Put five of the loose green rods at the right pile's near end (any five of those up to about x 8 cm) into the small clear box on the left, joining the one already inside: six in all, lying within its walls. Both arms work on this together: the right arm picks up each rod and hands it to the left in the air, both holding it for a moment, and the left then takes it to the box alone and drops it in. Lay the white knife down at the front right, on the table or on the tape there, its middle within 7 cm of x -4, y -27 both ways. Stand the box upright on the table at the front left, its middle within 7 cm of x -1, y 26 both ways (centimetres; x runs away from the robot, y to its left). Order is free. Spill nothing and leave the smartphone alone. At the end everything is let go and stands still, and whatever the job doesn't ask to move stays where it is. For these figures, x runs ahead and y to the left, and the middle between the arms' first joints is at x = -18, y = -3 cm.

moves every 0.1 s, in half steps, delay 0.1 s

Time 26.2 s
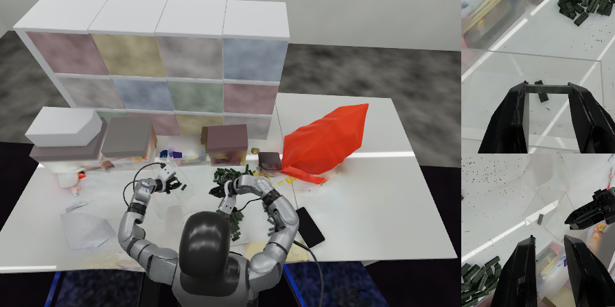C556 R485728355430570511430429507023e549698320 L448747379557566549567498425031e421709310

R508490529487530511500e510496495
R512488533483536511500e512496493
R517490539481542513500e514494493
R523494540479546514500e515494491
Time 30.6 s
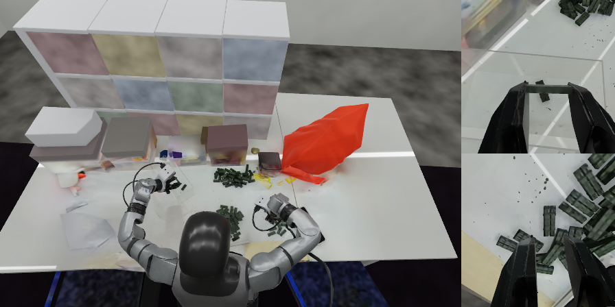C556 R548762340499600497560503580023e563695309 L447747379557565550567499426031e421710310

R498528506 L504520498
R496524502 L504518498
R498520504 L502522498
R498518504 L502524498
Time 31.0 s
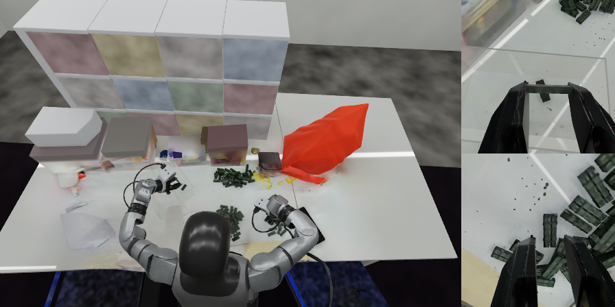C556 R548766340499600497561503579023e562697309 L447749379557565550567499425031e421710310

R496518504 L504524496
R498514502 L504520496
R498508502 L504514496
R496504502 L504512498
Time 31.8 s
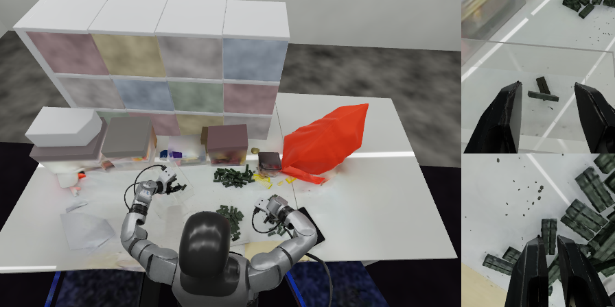C556 R548768341500600499561501579011e561699309 L447752379557566550567499426044e422712310

R494502498500500500490 L504504498
R496502498
R496502498
R492500497
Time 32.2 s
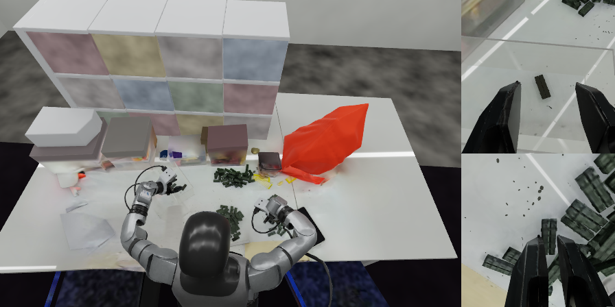C556 R548768341501600499561501579011e561699309 L447753378557566550567499426045e422712310

R488500497
R486494497500494504490 L508494497500502498500
R488486499502490504490 L514490495500504496500
R484474501509478507490 L523482490500510494500
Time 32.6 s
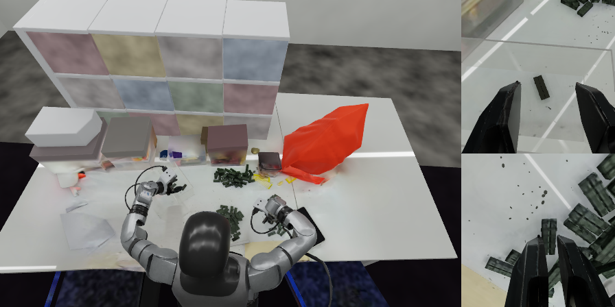C556 R547768341500600500559500580011e562699309 L448752378557565549566499425045e422712310

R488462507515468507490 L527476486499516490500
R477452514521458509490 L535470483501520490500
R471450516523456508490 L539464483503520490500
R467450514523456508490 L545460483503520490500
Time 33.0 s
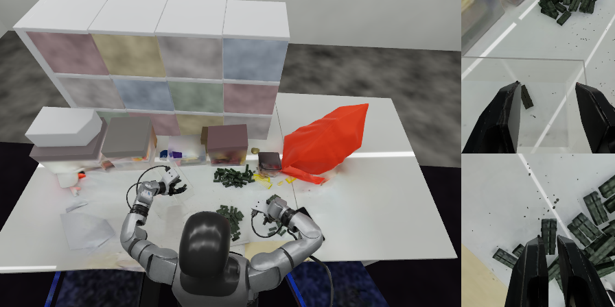C556 R544762341494600506544497590006e565694306 L453750376564563543559496419045e422712310

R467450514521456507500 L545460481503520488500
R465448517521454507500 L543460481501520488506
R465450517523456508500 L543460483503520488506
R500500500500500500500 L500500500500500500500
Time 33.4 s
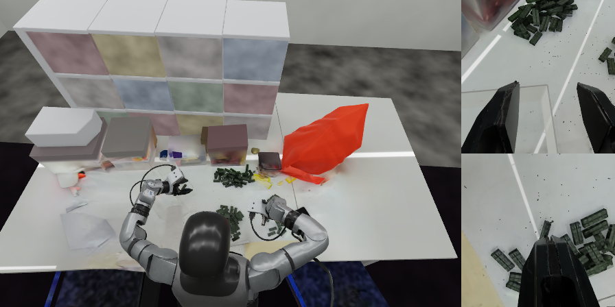C556 R537754343485598515519488597000e567690303 L461744372573558535548493412049e422711310

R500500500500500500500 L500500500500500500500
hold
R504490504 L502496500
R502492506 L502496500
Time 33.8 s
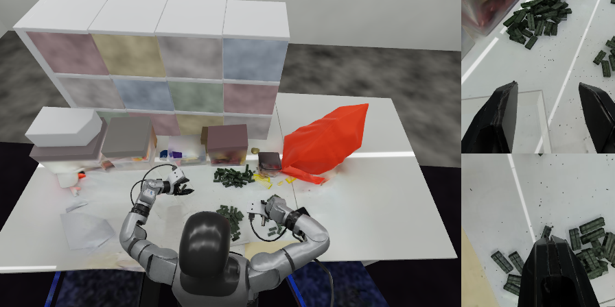C556 R536754342484598515517488598000e567689303 L462744372574558535547493412050e422711310

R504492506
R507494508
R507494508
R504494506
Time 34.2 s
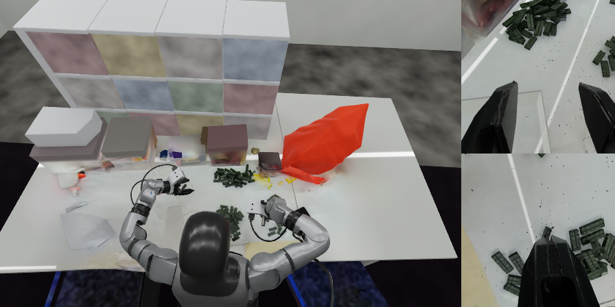C556 R536754342483597515516488598000e567689303 L462744372574557535547493412050e422711310

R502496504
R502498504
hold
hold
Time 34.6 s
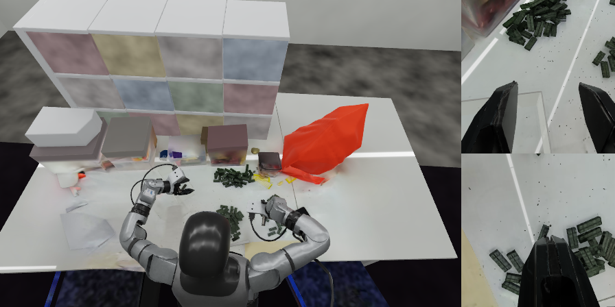C556 R537754343484597516516487598000e567689303 L462743372574557534546493412050e422711310

hold
R504502500494514496514
R508504499487526493508
R510508495485530493515
R510512493486526495510
R510510495490522497507
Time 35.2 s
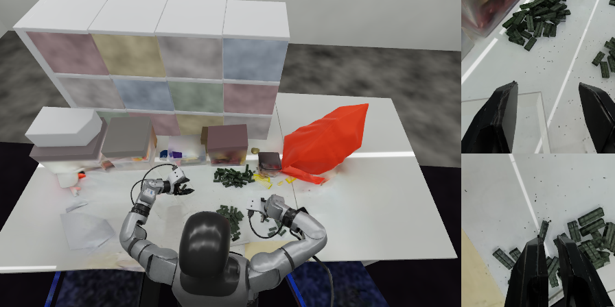C556 R538754343490599512527491596014e566690305 L462743372574557534546493412050e422711310

R508508497490520497500
R506506498494516498500
R506508496492514499506
R506508496492514499506
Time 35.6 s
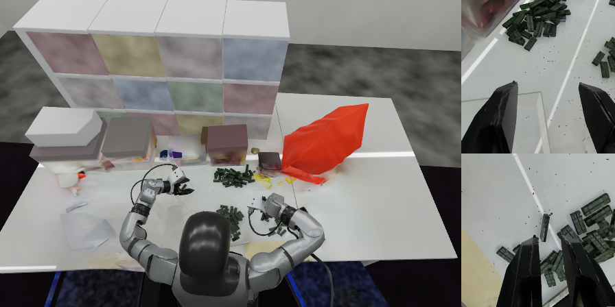C556 R540755343493599509537494593019e564691307 L462743372574557534546493412050e422711310

R506510494490516497500
R506508494490518497500
R506508496492516497500
R508508497490520497500
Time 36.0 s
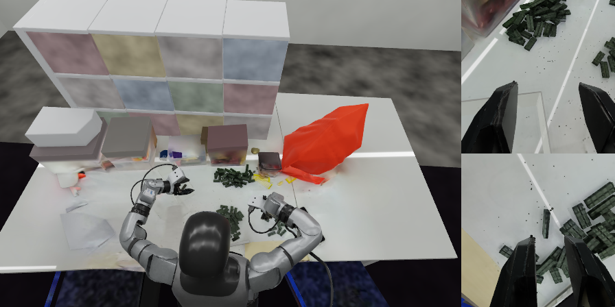C556 R541756343496600505545497589023e563692309 L462743372574557534546493412050e422711310

R506508498490524495500
R506508496488526495500
R504504494492518497500
R502502496494508498500
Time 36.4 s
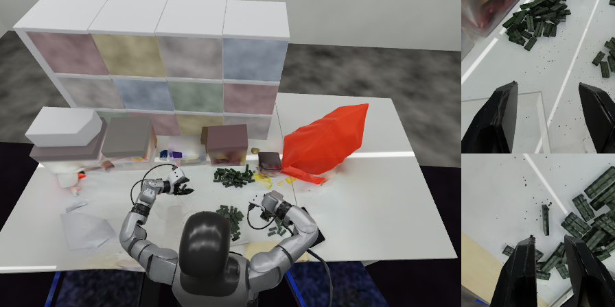C556 R542758343499600500555500583023e561694311 L462743372574557534546493412050e422711310

hold
hold
R498504494
R496502496
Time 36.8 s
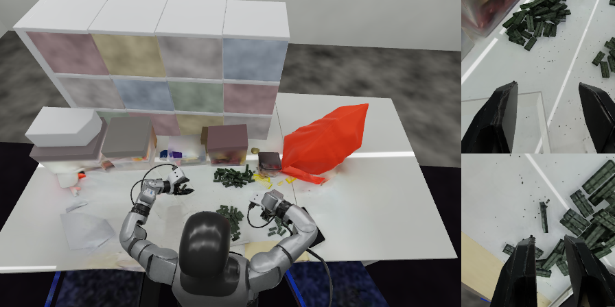C556 R543757343500600499557501582023e560694312 L462743372574557534546493412050e422711310

R498502496
hold
hold
hold
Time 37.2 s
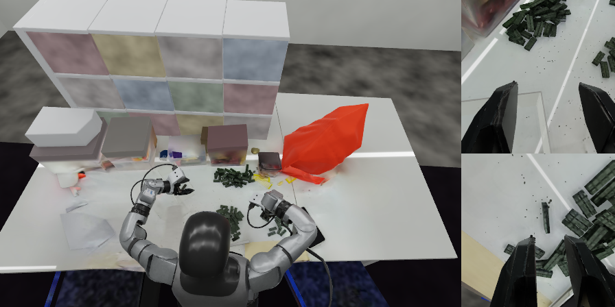C556 R542758343500600498557501582023e560694312 L462743372574557534546493412050e422711310

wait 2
R498512502500496500500
R496524502500492500500
R498526502502492500500
R504530502502492498500
R504532502502490498500
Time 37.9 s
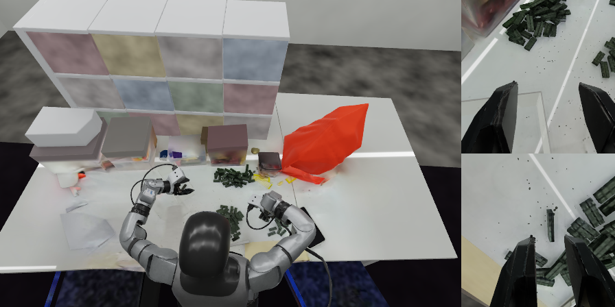C556 R541761342499600497554503584023e560695312 L462743372574557534546493412050e422711310

R504526504502492498500
R504522502
R504520502
R504518502
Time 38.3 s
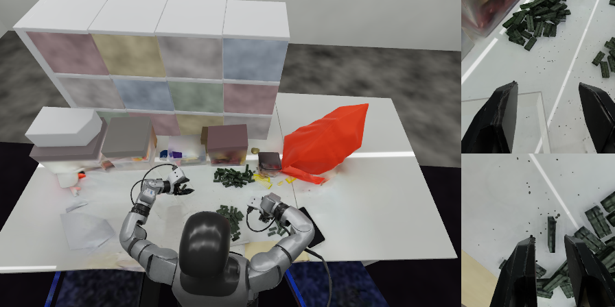C556 R541765342498600498551503586023e559697312 L462743372574557534546493412050e422711310

R506516502
R506510502
R504506500
R504502502502500498476
